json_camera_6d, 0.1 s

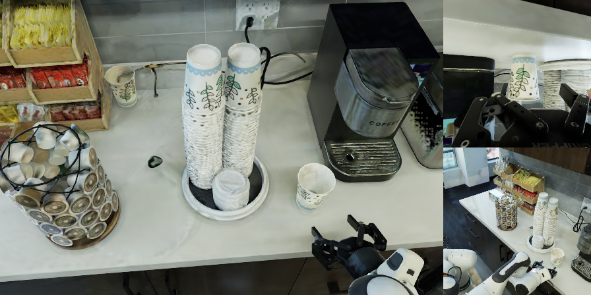R 252 175 836, -29 -48 83, -95 26 -18, 88. Camera 850, -1 -60 -80
{"arm": {"position": [0.252, 0.175, 0.836], "rotation": [0.125, 0.838, 0.532, -0.948, 0.259, -0.184], "gripper": 0.088}}

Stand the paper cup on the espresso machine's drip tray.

{"arm": {"position": [0.260, 0.181, 0.846], "rotation": [0.125, 0.844, 0.522, -0.952, 0.250, -0.177], "gripper": 0.088}}
